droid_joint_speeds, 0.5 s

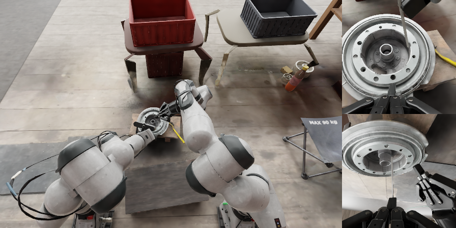R joints -82 -38 104 -123 100 103 52, 459 61 239, -8 79 -61, -99 -15 -7, 3. L joints 69 -28 -114 -165 2 213 -41, 400 105 136, 64 -21 -74, -30 -95 1, 0. Camera -137 -19 1177, 55 0 -84, 1 -100 1

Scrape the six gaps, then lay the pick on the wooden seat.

[0.02, -0.02, -0.02, 0.01, 0.01, 0.03, -0.05, 1.00, 0.00, 0.00, 0.00, 0.00, 0.00, 0.00, 0.00, 1.00]
